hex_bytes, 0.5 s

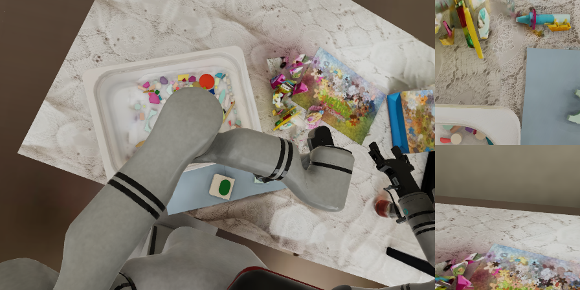R 554 543 16, 11 58 80, 99 1 -14, 64. L 244 644 -20, 4 100 1, 27 0 -96, 14. Camera 760, 20 98 4, 98 -20 0

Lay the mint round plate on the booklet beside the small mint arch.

8008008008008008000009288E9C317F180BB45D71
